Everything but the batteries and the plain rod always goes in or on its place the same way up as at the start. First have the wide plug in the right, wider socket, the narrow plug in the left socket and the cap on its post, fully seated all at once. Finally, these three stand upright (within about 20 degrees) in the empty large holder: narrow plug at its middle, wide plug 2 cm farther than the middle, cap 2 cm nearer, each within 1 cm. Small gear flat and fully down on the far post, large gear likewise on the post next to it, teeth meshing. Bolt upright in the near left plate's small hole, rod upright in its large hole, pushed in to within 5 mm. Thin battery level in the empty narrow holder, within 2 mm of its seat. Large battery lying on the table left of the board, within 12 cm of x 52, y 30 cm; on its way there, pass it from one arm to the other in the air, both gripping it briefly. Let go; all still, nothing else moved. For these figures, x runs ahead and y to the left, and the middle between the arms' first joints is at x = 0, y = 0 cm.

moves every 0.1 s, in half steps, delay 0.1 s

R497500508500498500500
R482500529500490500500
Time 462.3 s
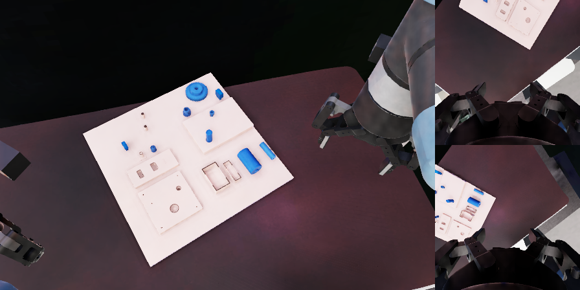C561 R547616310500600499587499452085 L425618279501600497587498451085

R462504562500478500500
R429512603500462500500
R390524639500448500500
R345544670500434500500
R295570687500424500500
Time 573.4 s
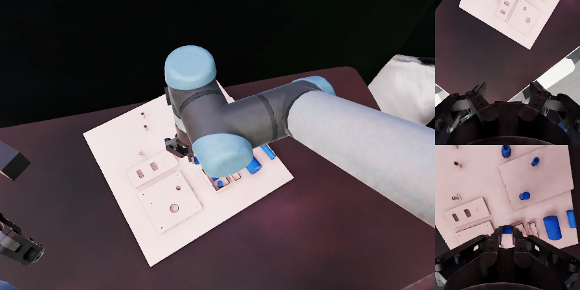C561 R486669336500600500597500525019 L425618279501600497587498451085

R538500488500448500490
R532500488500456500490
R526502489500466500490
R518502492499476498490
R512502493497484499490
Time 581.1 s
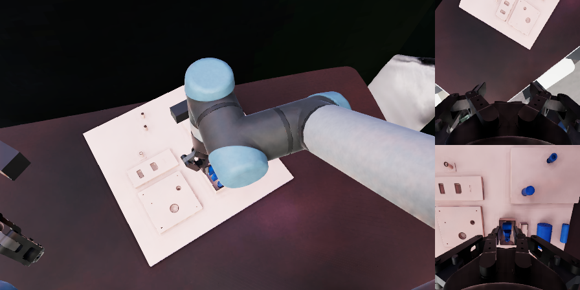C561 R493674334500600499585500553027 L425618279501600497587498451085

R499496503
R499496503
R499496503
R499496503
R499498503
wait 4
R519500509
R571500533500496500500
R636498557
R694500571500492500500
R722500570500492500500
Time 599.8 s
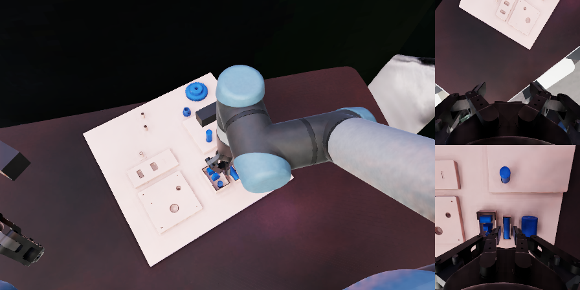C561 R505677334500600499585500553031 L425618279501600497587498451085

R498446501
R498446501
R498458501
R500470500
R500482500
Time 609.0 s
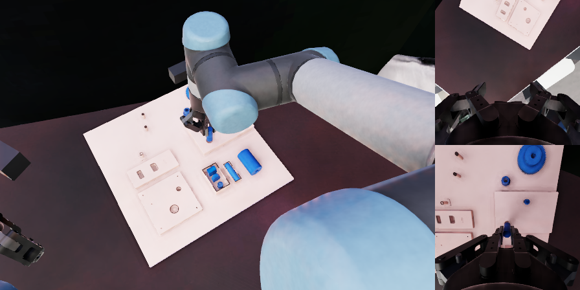C561 R491670355500600499584501554015 L425618279501600497587498451085

R499494507
R500496504
R500498504
R500498504
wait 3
R467500449
R407502325
R366506201
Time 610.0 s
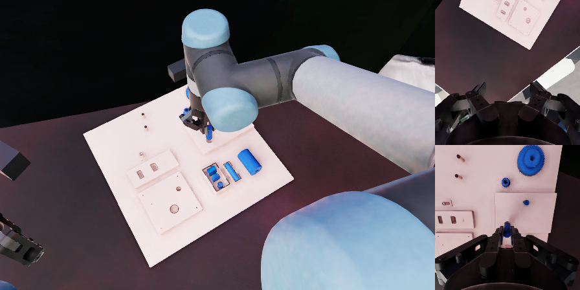C561 R490669354500600500584500554015 L425618279501600497587498451085

R380508223
R415508284
R442510310
R466508371
R478508409
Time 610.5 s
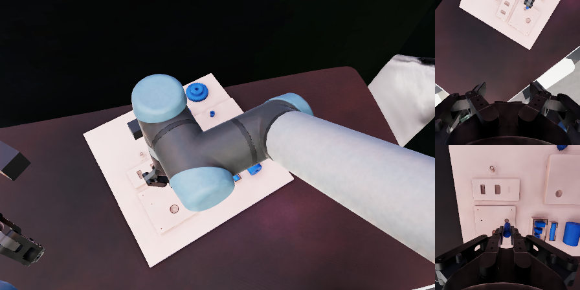C561 R474669320500600500584500554015 L425618279501600497587498451085

R490506446
R495506469
R497504484
R500504489
R499504494
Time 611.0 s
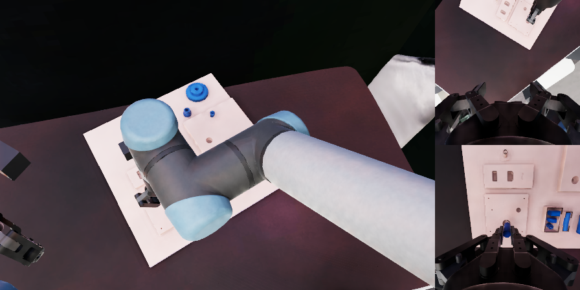C561 R472670312500600500584500554015 L425618279501600497587498451085

R499504494
R500504496
R500504496
R500504496
R500504496
R500504496
R500504496
R500504496
R500502496
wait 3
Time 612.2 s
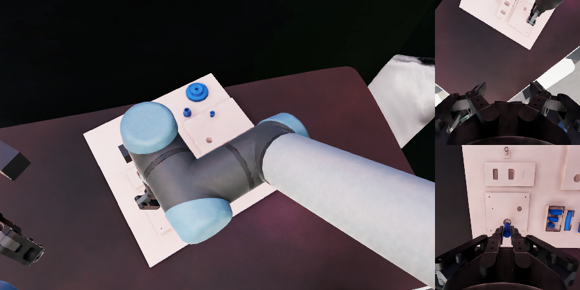C561 R472670311500600500584500554015 L425618279501600497587498451085

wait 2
R498502501
R498504501
R498504501
R498508501
R498510501
R498510501
R498512501
R499512503
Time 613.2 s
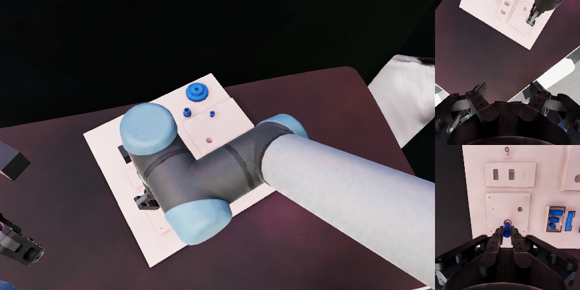C561 R472671311500600500584500554015 L425618279501600497587498451085

R499512503
R501510502
R501510502
R501508502
R501508502
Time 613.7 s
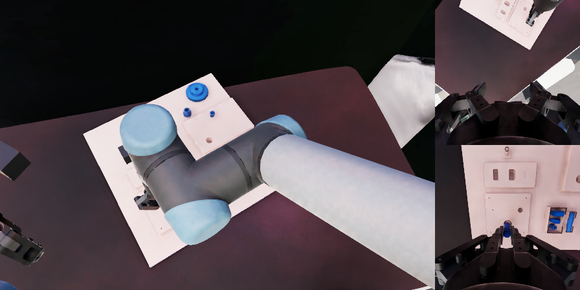C561 R472672311500600500584500554015 L425618279501600497587498451085

R500508500
R500508500
R501508502
R501508502
R501508502
R501508502
R501508502
R500508500
R500508500
R500504500
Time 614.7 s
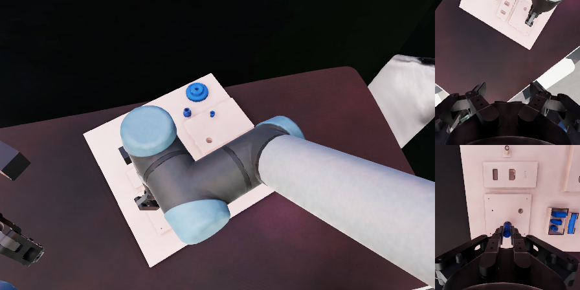C561 R471673311500600500584500554015 L425618279501600497587498451085

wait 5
R502500499
R502502499
hold
R500504500
R500506500
R500506500
R500506500
R500508500
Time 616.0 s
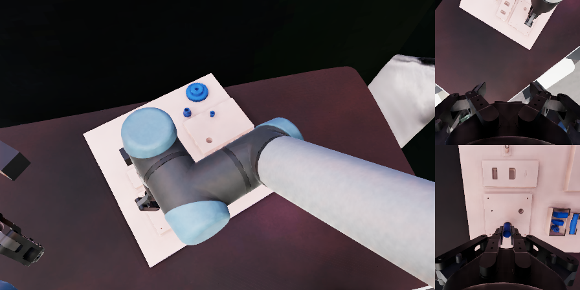C561 R471674311500600500584500554015 L425618279501600497587498451085

R500508500
R500508500
R500506500
hold
R500502500
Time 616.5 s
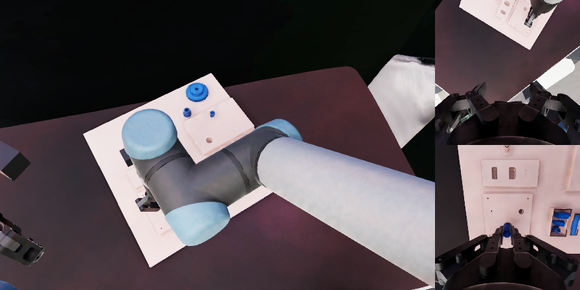C561 R471675311500600500584500554015 L425618279501600497587498451085

R502500499
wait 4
R502500499500502500514
R502500499500502500512
R502500499500502500512
R502500499500502500512
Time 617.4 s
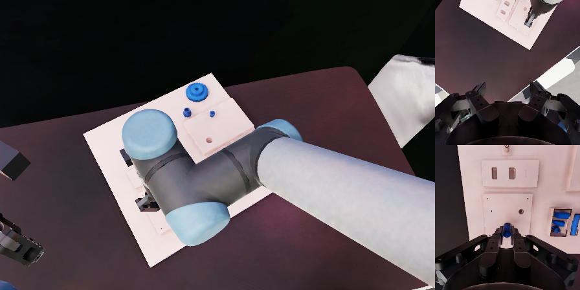C561 R471675311500600500585500553016 L425618279501600497587498451085

R502500499500500500511
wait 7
R498486501
R498474501
R498468501
R498462501
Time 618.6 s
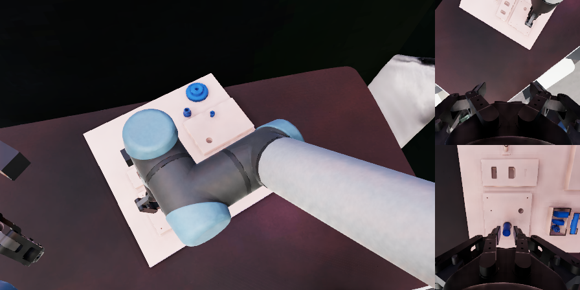C561 R472674311500600500585500553027 L425618279501600497587498451085

R498460501
R498468501
R499476503
R497484503
R497490503
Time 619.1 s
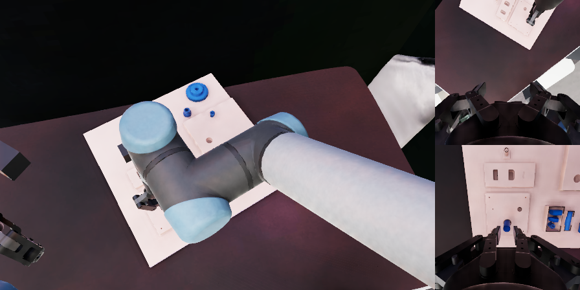C561 R472670311500600500585500553027 L425618279501600497587498451085

R497494503
R497494503
R497496503
R497496503
R497496503
R496496502
R496496502
R498496501
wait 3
R501498528
R511500600
R535504696
R571514790
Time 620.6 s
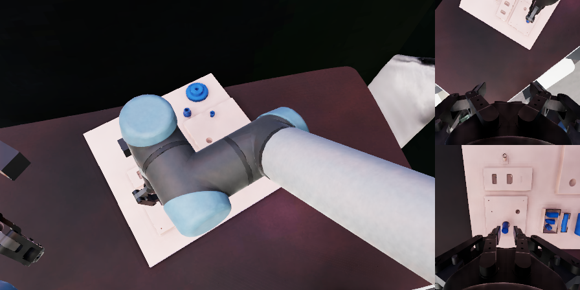C561 R472669315500600500585500553027 L425618279501600497587498451085

R568516752
R601526783
R582522704
R599528710
R593528675
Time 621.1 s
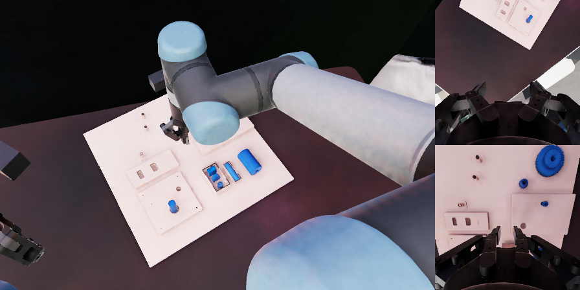C561 R482670353500600500585500553027 L425618279501600497587498451085

R573524629
R550518585
R529512546
R514510522
R507508510
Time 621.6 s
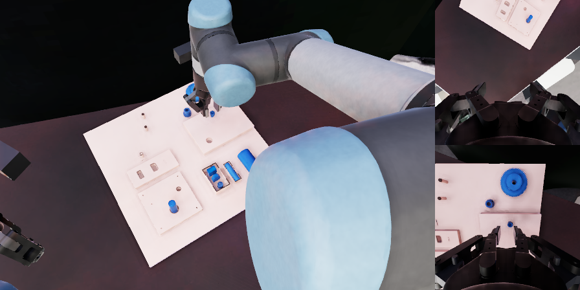C561 R492673371500600500585500553027 L425618279501600497587498451085

R503506503
R501506502
R500506500
R500506500
R500506500
R500506500
R500506500
R500506500
R500504500
hold
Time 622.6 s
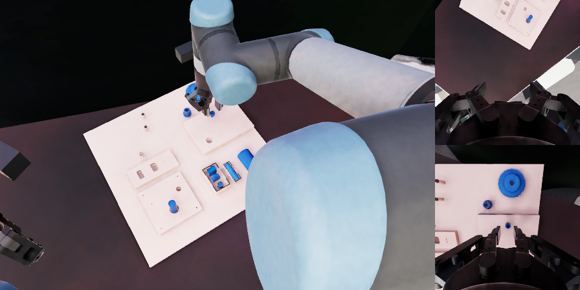C561 R493673372500600500585500553027 L425618279501600497587498451085

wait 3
R501504502
R501508502
R500512504
R500514504
R499512503
R499512503
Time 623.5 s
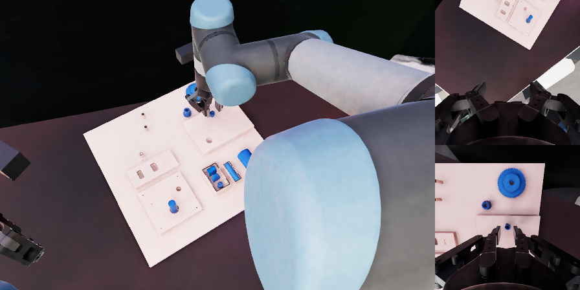C561 R493675373500600500585500553027 L425618279501600497587498451085

R499510503
R499510503
R499510503
R499508503
R499508503
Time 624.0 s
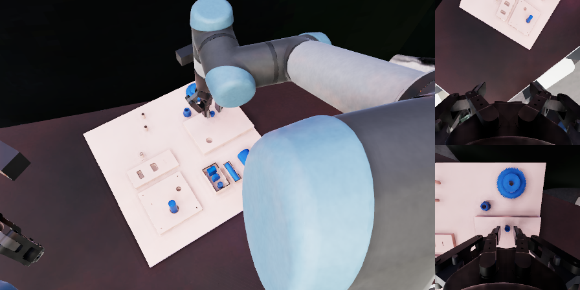C561 R493676373500600500585500553027 L425618279501600497587498451085

R499508503
R499508503
R499508503
R499508503
R499506503
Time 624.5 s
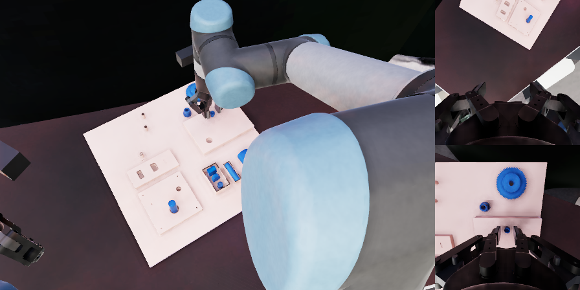C561 R493678373500600500585500553027 L425618279501600497587498451085

R499506503
R499506503
R499506503
R499504503
hold
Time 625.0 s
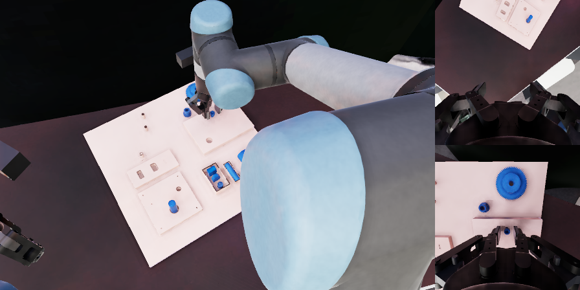C561 R493679373500600500585500553027 L425618279501600497587498451085

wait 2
R500498500
hold
R499498498500500500473
R499498498500500500473
R499498498500500500473
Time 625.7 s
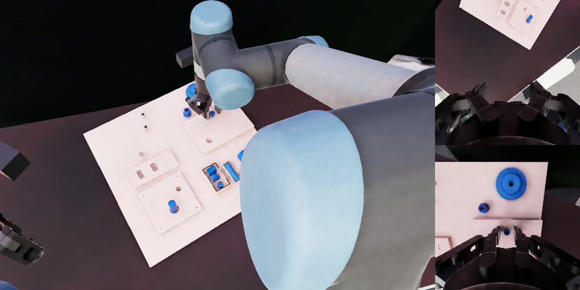C561 R493679374500600500585500553027 L425618279501600497587498451085

hold
R499498498500500500482
R499498498500500500489
R499498498500500500489
R501498497500500500489
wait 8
R499496503
R499492503
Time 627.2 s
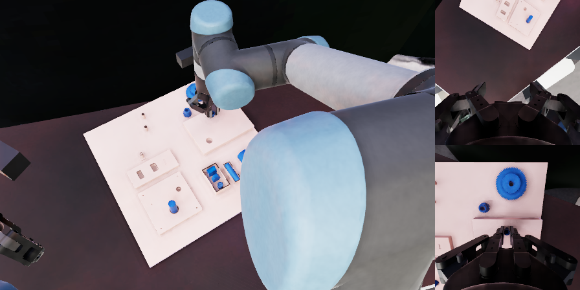C561 R493678373500600500585500553012 L425618279501600497587498451085

R499480503
R499470503
R500460504
R500462504
R500470504
R498480505
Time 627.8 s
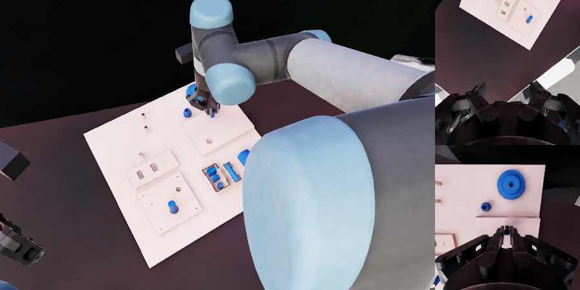C561 R493675373500600499585501553012 L425618279501600497587498451085

R498488505
R498492505
R498494505
R499494507
R498494505
R500496504
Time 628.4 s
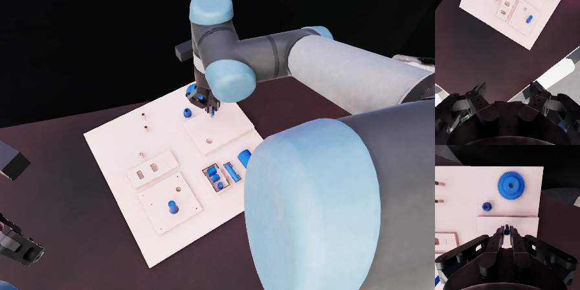C561 R493673373500600499585501553012 L425618279501600497587498451085

R499498503
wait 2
R482494473
R445484398
R406476297
R416480310
R407480244
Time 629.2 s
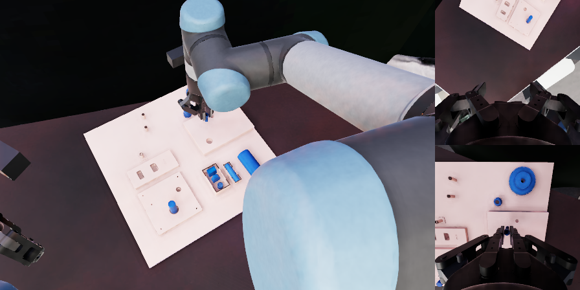C561 R487671364500600500585500553012 L425618279501600497587498451085

R436488301
R441492273
R458496298
R472500344
R483502396
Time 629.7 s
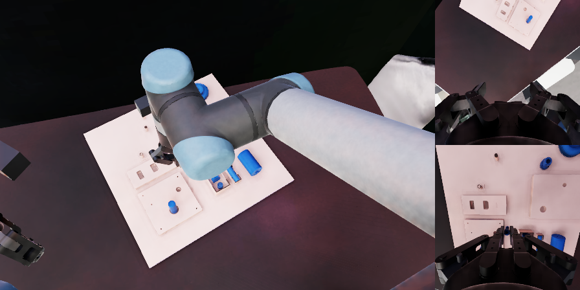C561 R476668331499600500585500553012 L425618279501600497587498451085

R492504442
R498504470
R500504485
R500504491
R501504493
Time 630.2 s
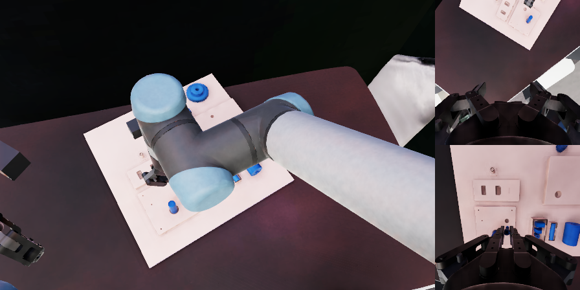C561 R474668322499600500585500553012 L425618279501600497587498451085

R502504495
R501504497
R501502497
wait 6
R500510500
R498516501
R498516501499502498490
R496520502
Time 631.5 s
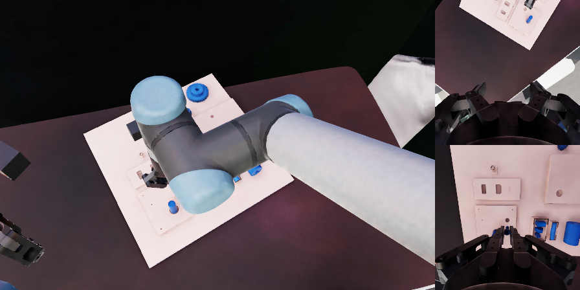C561 R474669321500600500585500553012 L425618279501600497587498451085

R497520503
R495522504
R496518506
R496518506
R496516506
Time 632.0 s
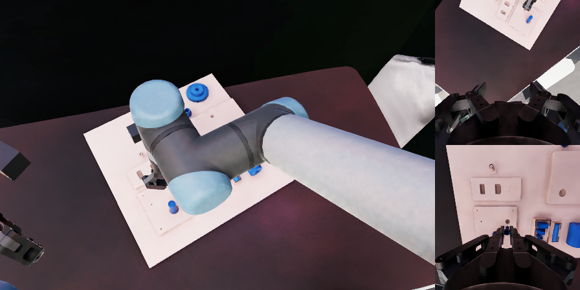C561 R474672321500600500585500553012 L425618279501600497587498451085

R496516506
R496516506
R498514505
R498512505
R498510505
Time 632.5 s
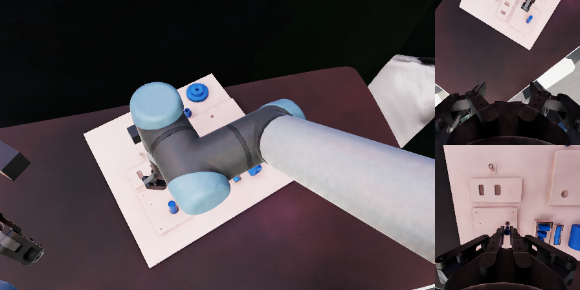C561 R474674322500600500585500553012 L425618279501600497587498451085

R498510505
R500510504
R498510505
R498510505
R498512505
